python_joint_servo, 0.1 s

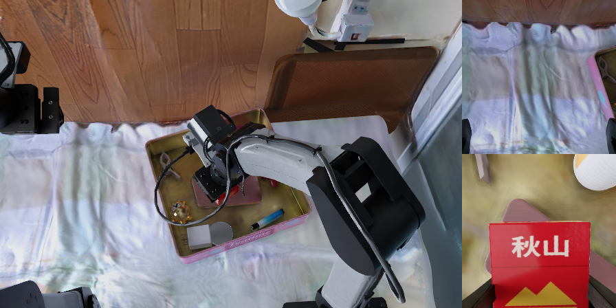R joints 37 97 59 -34 0 0, 285 -14 62, 25 19 -95, 60 -80 0, 55. L joints 13 77 99 -84 5 12, 275 278 325, 48 2 -88, 1 -100 -2, 98. Camera -116 -23 823, 53 -3 -85, -5 -100 0
right.servo_j([0.644, 1.694, 1.027, -0.588, 0.000, 0.009])
right.gripper.move(0.055)
left.servo_j([0.228, 1.342, 1.729, -1.467, 0.087, 0.209])
left.gripper.move(0.098)

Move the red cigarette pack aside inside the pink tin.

right.servo_j([0.643, 1.677, 1.039, -0.603, 0.000, 0.007])
right.gripper.move(0.054)
